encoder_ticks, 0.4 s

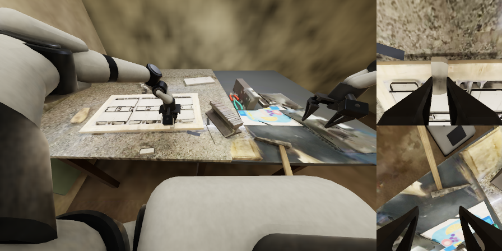R joints -98 71 -97 -62 8 -77 -76, 346 -420 195, -13 9 -99, 58 82 0, 64. L joints -87 35 -90 -73 -29 -54 -46, 484 146 69, 0 -1 -100, -1 100 -1, 22. Torso joints 694. Base. Camera 63 59 468, 70 0 -72, -1 -100 0
932,2858,945,1347,2137,1174,1184,64,1056,2445,1026,1214,1721,1433,1522,22,694,0,0,2048

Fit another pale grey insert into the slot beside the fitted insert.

932,2858,945,1347,2137,1174,1184,65,1047,2441,1001,1230,1884,1575,1424,12,694,0,0,2048
